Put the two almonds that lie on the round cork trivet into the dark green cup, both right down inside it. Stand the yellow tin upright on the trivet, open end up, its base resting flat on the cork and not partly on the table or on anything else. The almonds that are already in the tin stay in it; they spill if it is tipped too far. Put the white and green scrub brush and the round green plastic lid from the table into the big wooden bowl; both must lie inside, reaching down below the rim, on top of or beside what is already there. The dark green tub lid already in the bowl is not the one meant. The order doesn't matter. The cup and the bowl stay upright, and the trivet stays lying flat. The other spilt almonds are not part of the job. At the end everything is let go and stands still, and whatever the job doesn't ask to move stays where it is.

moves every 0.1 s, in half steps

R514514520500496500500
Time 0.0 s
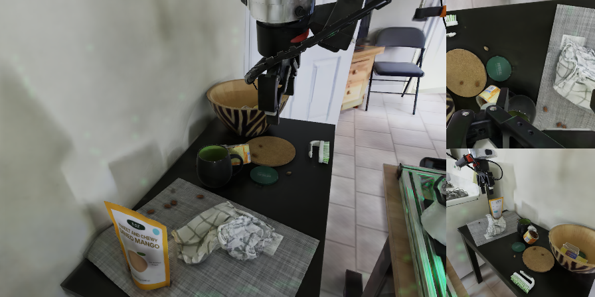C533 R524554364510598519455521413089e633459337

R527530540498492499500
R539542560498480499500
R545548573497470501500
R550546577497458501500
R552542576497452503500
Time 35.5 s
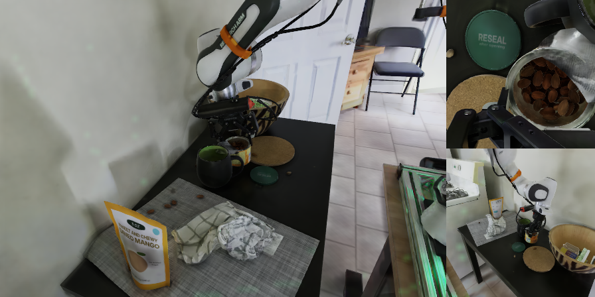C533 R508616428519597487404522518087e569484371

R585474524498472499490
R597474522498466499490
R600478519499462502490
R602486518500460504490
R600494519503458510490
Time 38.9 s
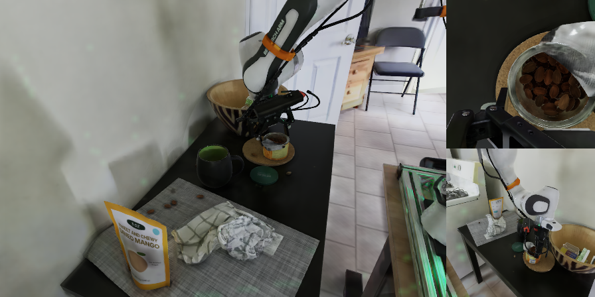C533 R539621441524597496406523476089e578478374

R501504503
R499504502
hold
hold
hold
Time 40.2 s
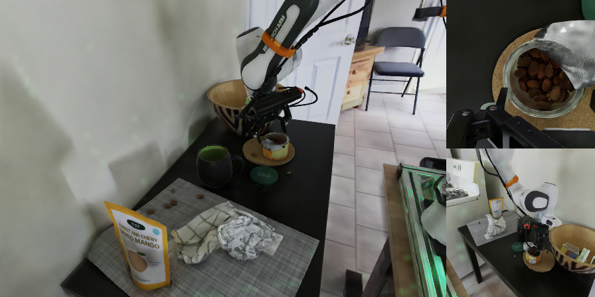C533 R536616441523597499406522474089e579476372

R502430449496492499500
R498440444494480500500
R489456451494466500500
R483470459493456502500
R482482469491452501500
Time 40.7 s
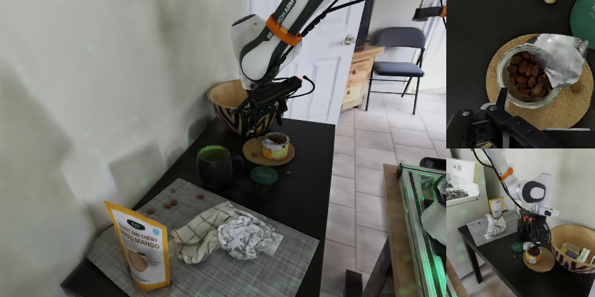C533 R532609437523597502412521457089e583472369

R481488478491450501500
R478494485493450502460
R473498492493448502460
R472498496495448502460
R473498498495448502460
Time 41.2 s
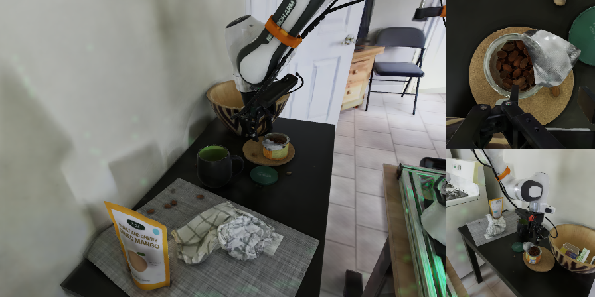C533 R527609434522597505431519430063e583472368

R474502501495450502465
R474504501494450500474
R475508503494450500483
R473510503494448500492
R474514505495448502500
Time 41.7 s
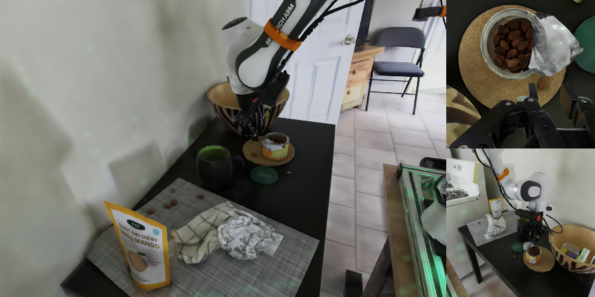C533 R522610434520598508458516411032e582473369

R477518504495448502500
R479522505495448502500
R483526504495448502500
R490528505495462502500
R494528504497476501500
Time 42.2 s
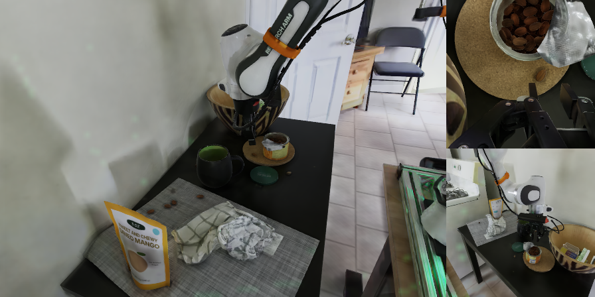C533 R519614435516598511487513402032e580475370

R499524502497486501500
R499522502497490501500
R497520501499492502500
R497518501499492502500
R497516501499494502500
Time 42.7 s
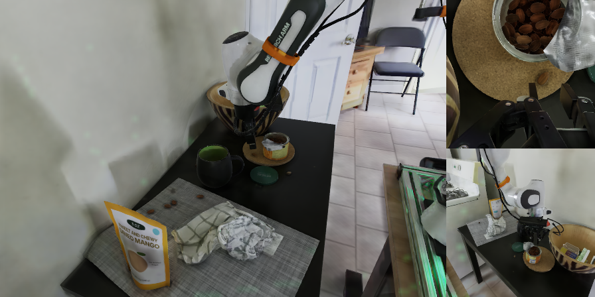C533 R519618436516598511493513401032e579477372

R498510499
R498506499
hold
hold
hold
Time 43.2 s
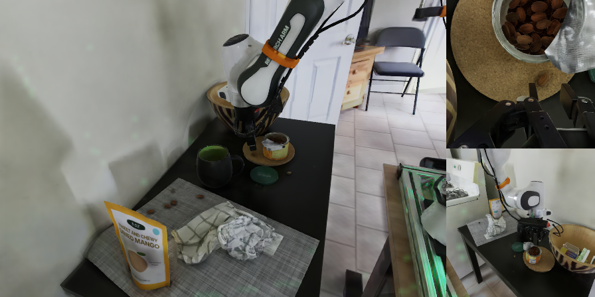C533 R520619436516598511494512401032e578477372

R499518502
R505536504
R509550505
R509556505
R506546502
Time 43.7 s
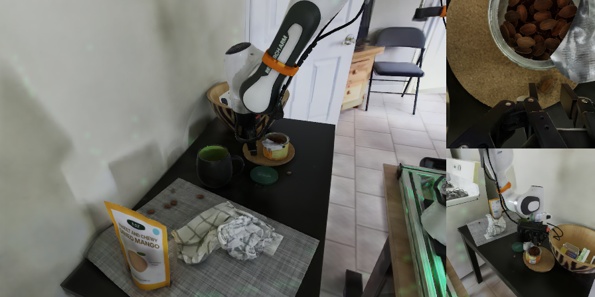C533 R521625437515598511494512401032e576480374

R504532501
R500518500
R496508500
R496510500
R497512501
R497512501
R497514501
R497514501
R497514501
R497514501
R497514501
R497514501499500502468
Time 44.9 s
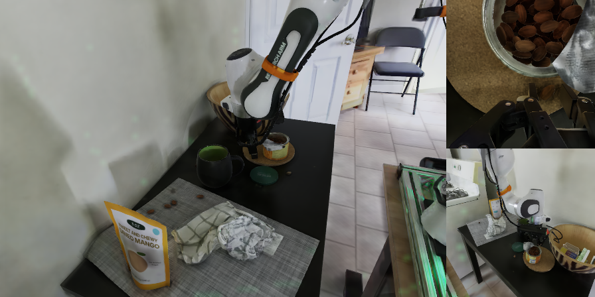C533 R521628437515598511494512401031e575481375

R497512501499500502468
R497512501499500502471
R501510503499502502480
R503510503500502500485
R504508501500502500485
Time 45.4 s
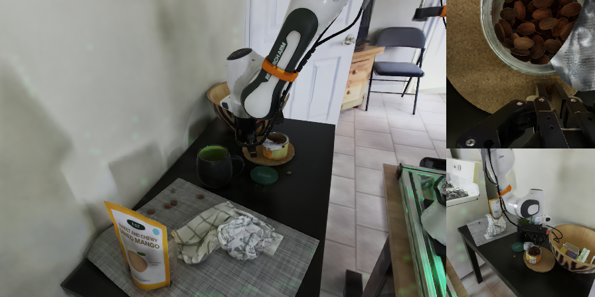C533 R520628437514598511495512401015e575481375

R504482489499504497485
R504456478499506497490
R491420456496514500490
R481386433494524504490
R463366413493532508490
R452362402490538509490
R449378403490538509490
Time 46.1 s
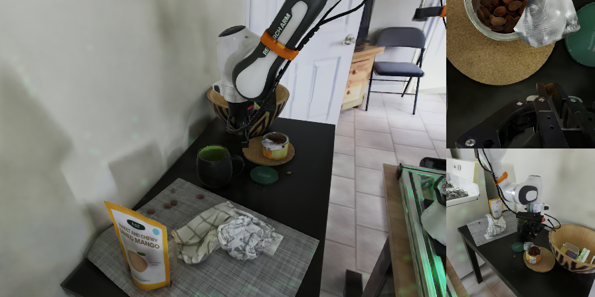C533 R512612429510599509483510402015e581474370

R451398410490536509490
R451418421490534509490
R453434428491532507490
R449446433491532507490
R446452434492530505490
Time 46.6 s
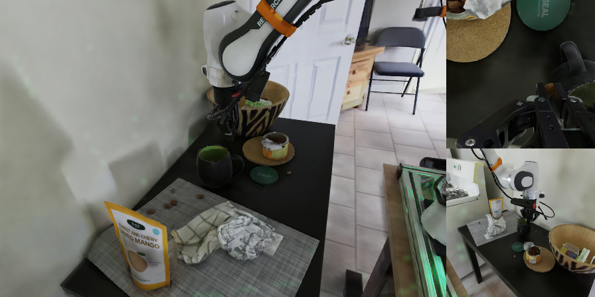C533 R501600419504600505468506406014e585470365

R462464447490524503490
R464470450490520503490
R468478456491520501490
R469482458491518501490
R471486459492518499490
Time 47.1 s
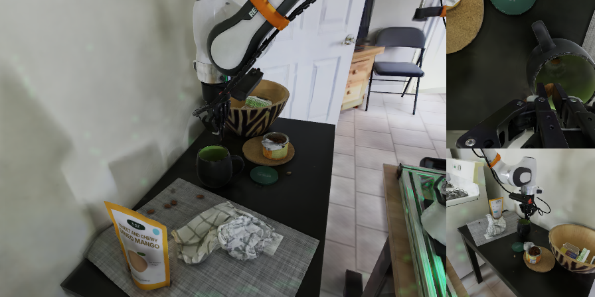C533 R492596412499600503459502409014e584471364

R477498465492514499490
R484506470494512498490
R488512474494510498490
R490514477494510498490
R487514478494510498490
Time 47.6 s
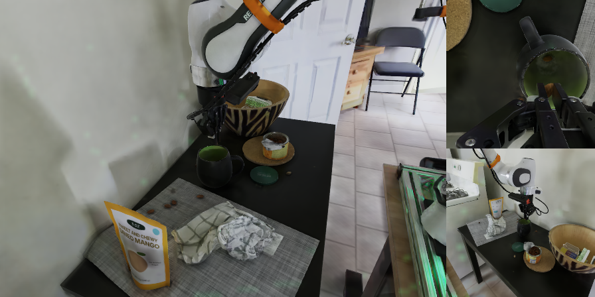C533 R490598410499600502456501410014e582472363

R484512479496510499490
R484510479496510500490
R488504480496508500490
R489500483496508500490
R491496486497508501490
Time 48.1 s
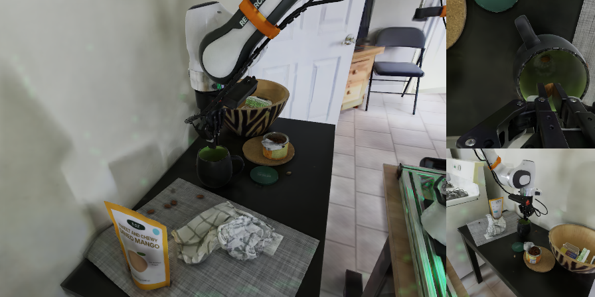C533 R488600409500600501456501410014e581473364

R492496486497508501490
R493496485497508501490
R494496487498506499490
R497496490
R501498496
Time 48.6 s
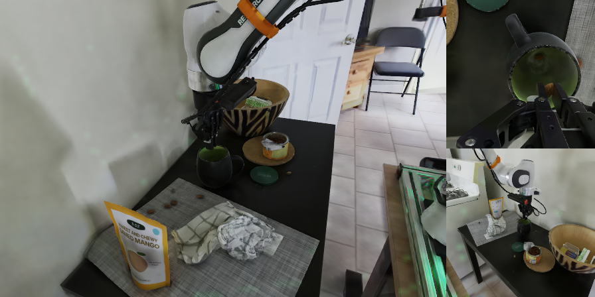C533 R487599407499600500453500412014e580473363

R504498501
R507500503
R506500502
R504500500
R503500497
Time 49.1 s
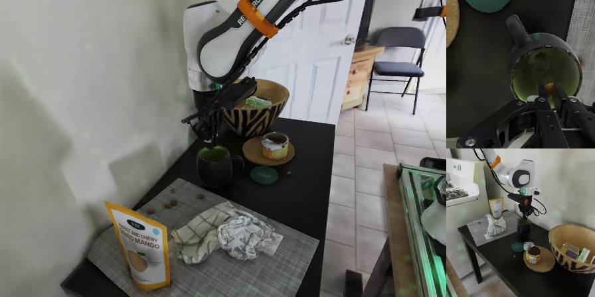C533 R487599407499600500452500412014e580473363

hold
hold
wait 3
R503522499
R505544498
R505566498
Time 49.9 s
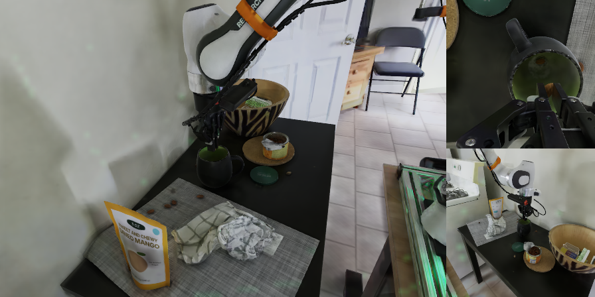C533 R488602406501600500452500412014e579474363

R501578498
R497574501
R496566500500498506490
R494542498500498506490
R493522497500498506490
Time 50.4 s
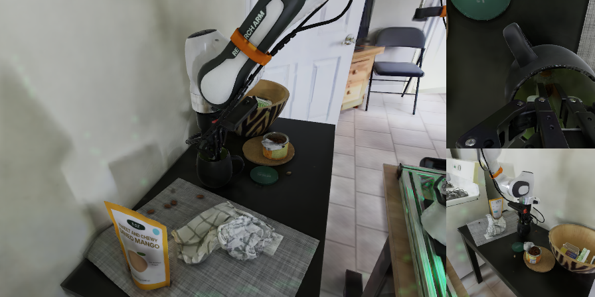C533 R489614407503600499451501413014e574478365

R492508499502496507490
R490500498501496509490
R490500498502496507514
R493500497500496506508
R497500497500496506508
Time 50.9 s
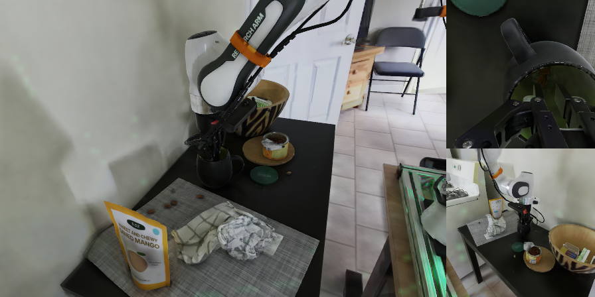C533 R488614406501600500452500412021e573478365

hold
R512470502500498500500
R522438504
R529410503501500496500
R539392500502502494500
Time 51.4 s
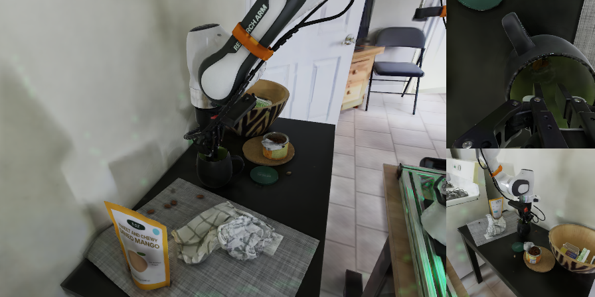C533 R487608407498600500452499412022e576476364

R565408497504508495500
R587432497504516495500
R609464495504522495540
R619486492504526495540
R615500491504528495540
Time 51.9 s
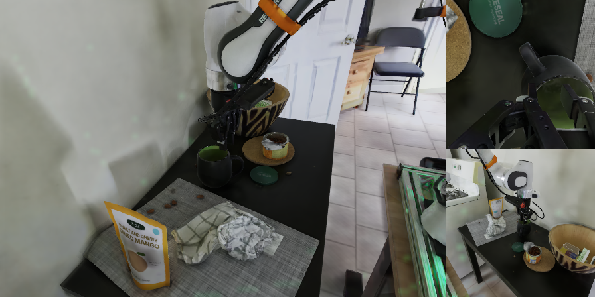C533 R498600407499600500446499416033e587469362

R609508488503528497540
R603516488503528499540
R599520489503528499538
R593528491502528501530
R589534491502528501521
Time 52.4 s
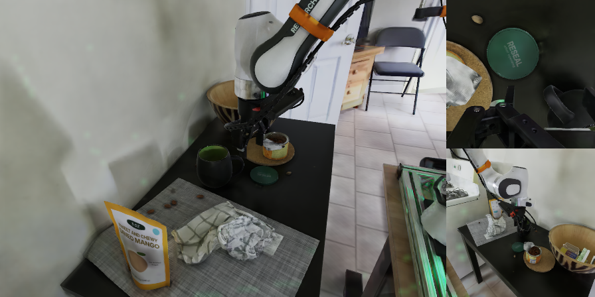C533 R517606406500600500433499425081e594465361

R581542490502528501513
R572548491500528500500
R550534493500522500500
R536536497500522500500
R523538500500520500500
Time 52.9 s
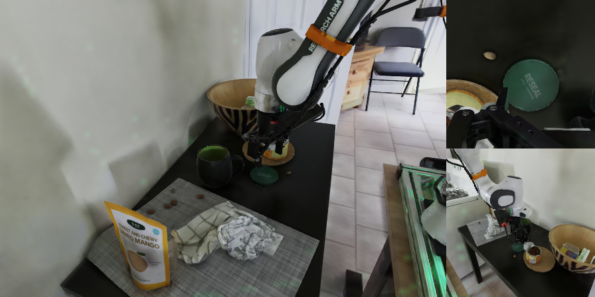C533 R528614404499600499425499434089e595465362

R521544502500520500500
R516538504501516498500
R509536504501512498500
R501532503503510499500
R499528502502508501500
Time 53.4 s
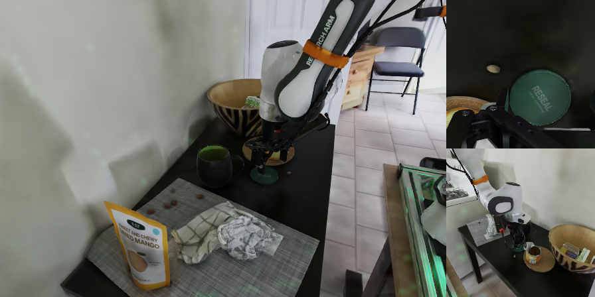C533 R530621404499600500422499438089e591467363

R497526501500508500500
R498524499500506500500
R497524501
R497524503
R497520503
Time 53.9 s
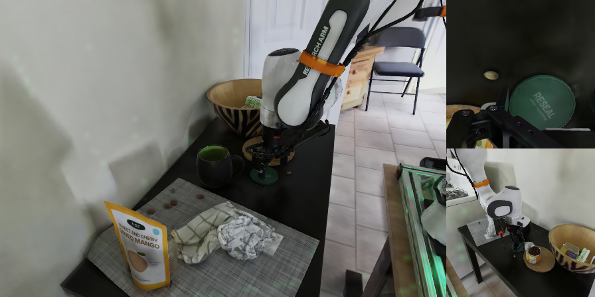C533 R531624404499600500421499439089e588469364

R497514503
R495508502
R494504504
R494502504
R494502504
R494502504
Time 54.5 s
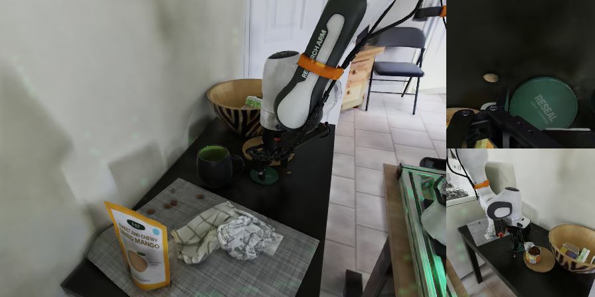C533 R531626404499600500420499440089e587469364

R495502502
R497502501
hold
hold
hold
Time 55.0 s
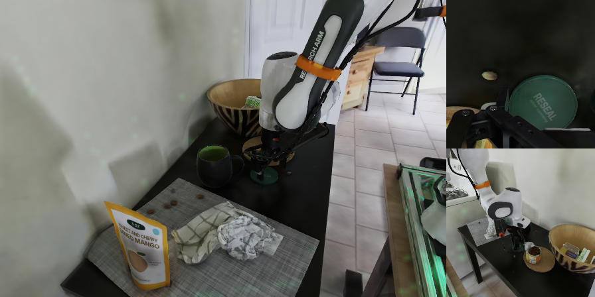C533 R530626404499600500420499440089e586470365

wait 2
R496510499498514499500
R492522499499528497500
R492536499499526497500
R492546499501520498500
R493542497501512498500
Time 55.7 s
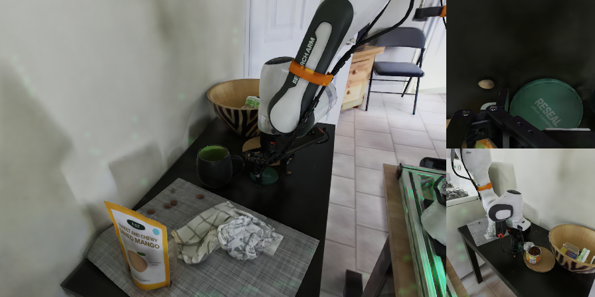C533 R530630404500600499415499447089e583472366

R494536500503510499500
R495522502502508501500
R495512502502508501500
R495504502502506501500
R495500502504506501500
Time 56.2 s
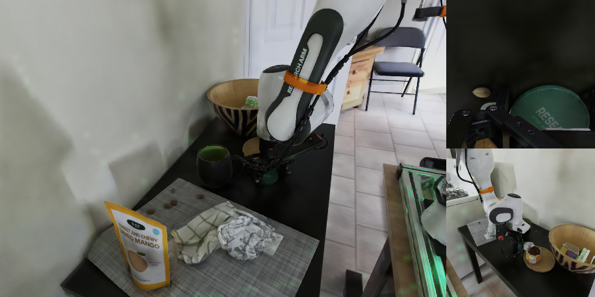C533 R530634404500600499414500448089e579475367

R490498509502506501500
R487498518500506500500
R482500530
R481502538
R489504530
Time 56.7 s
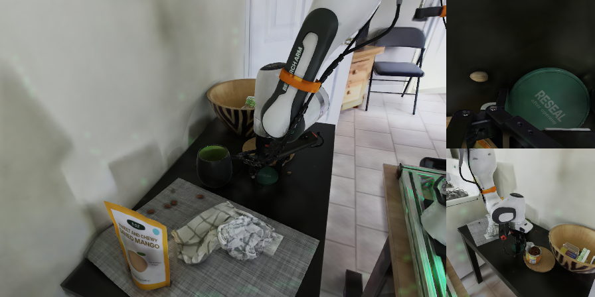C533 R527633408499600500413499450089e579475368

R494504517
R499504504498498495460
R501502496500498496460
R504500495499498497460
R505498493499498497460
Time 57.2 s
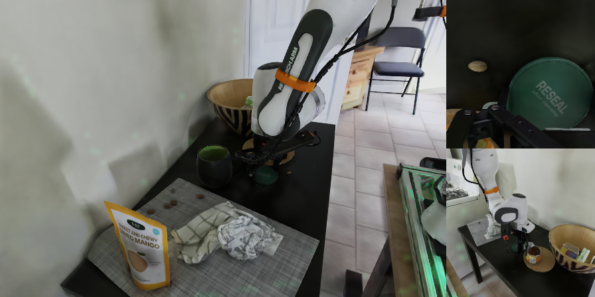C533 R526634411499600500413499452087e578476369

R512470492500498496460
R520442488500498494490
R520398488
R514358491
R514330486
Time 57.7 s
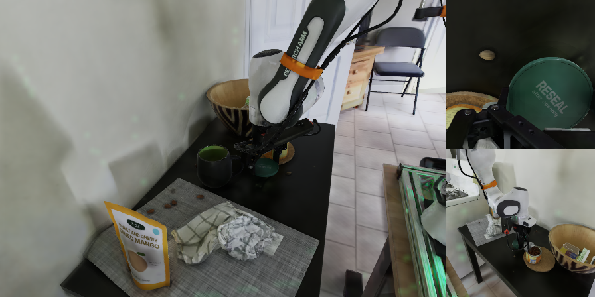C533 R525623411502600500414502449087e584471365

R519316484
R524362481
R522368487
R517372494
R516366519
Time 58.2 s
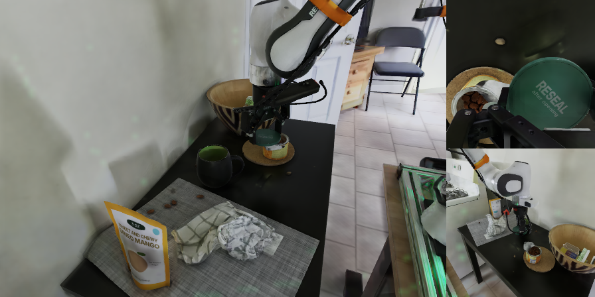C533 R526600412501600500414501449087e602462360

R513356544
R513370567501502503490
R512388582
R512418586499500502490
R511440588
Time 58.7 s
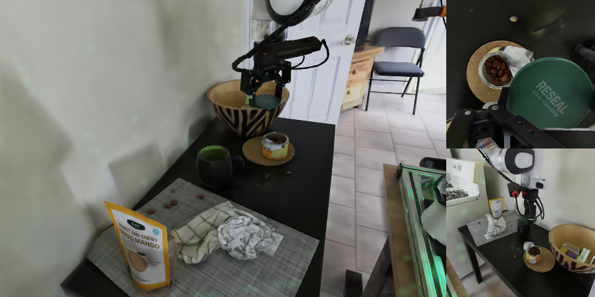C533 R526576425499600500413499451087e613460360

R509454587
R507464588497500497490
R502474591
R500482594495502496490
R499490598495502496490
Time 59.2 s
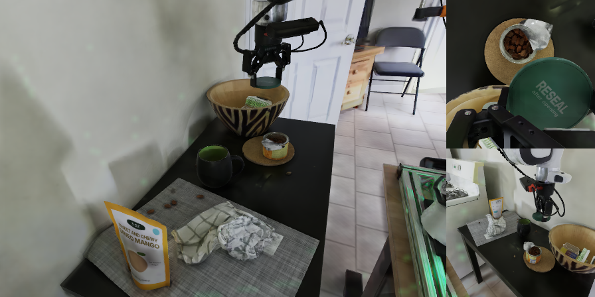C533 R529569441500600500412500452087e609461363

R498496600493500495490
R497506602493500495490
R497512604495500496490
R497524602495500496490
R496532599495500496490
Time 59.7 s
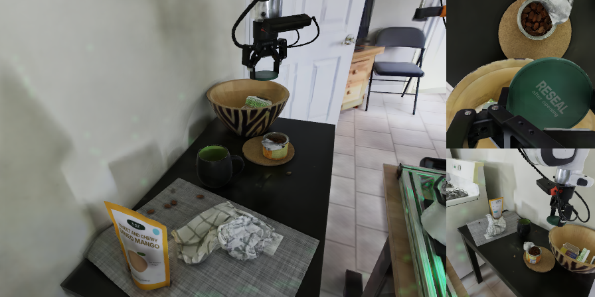C533 R530571458501600497412500453087e598466370

R497546593495500496490
R496554588495500496490
R497566576495500496490
R494574566495500496490
R493582551
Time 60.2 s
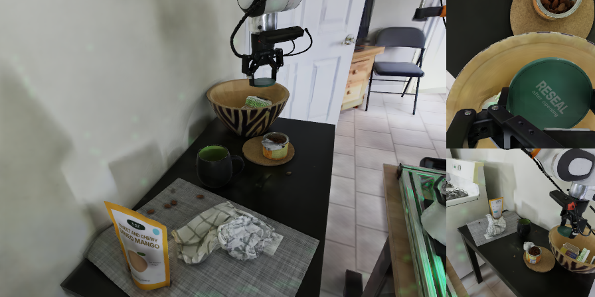C533 R531582472504600494411501454087e587474379

R491588539496502499490e459552551
R489592528496502499490e465548547
R487590523
R486564520
R485556518
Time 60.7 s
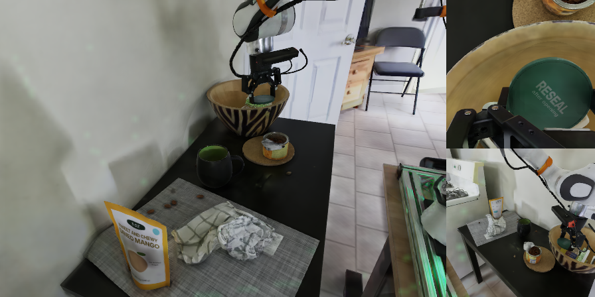C533 R532598474507599491411502455087e581482386

R485546516
R486542514502500505490
R489538513
R491534514
R490528515
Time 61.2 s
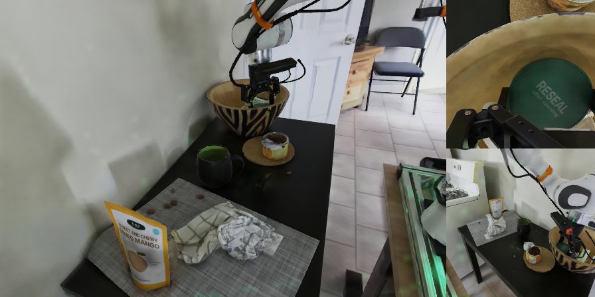C533 R531607474507599490410502455087e578486388

R490524515
R491520514
R491518514
R489518513
R489516513
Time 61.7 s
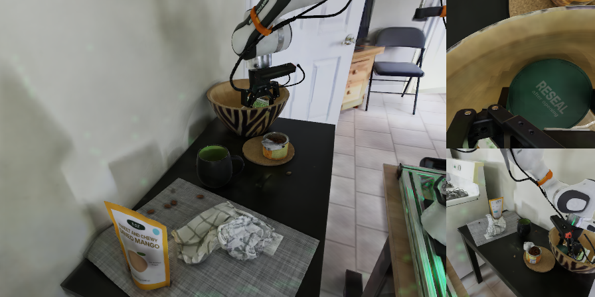C533 R531611475507599490410502456087e577487389

R489512513
R492508510
R492506510
R493504508
R493504508
R493504508
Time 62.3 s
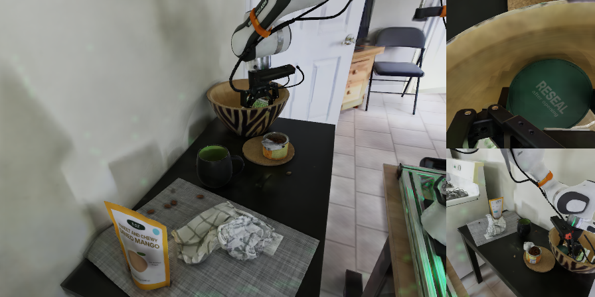C533 R530612475507599490411502455087e577488389

R495502509
R498500506
R499498504
hold
hold
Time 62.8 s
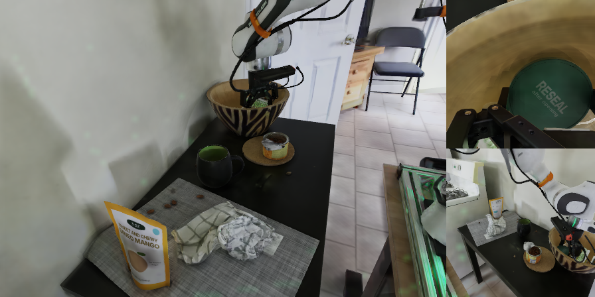C533 R530612476505599491411501455087e577488390

hold
R499498497498500499514
hold
hold
R500496500
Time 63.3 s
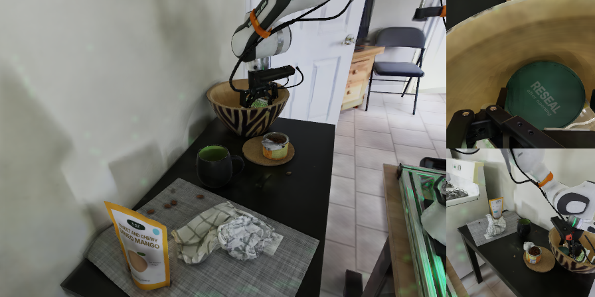C533 R530612476505600492411501455089e577488390

R503466497501500498500
R505436491
R508394490
R511360487
R514346491
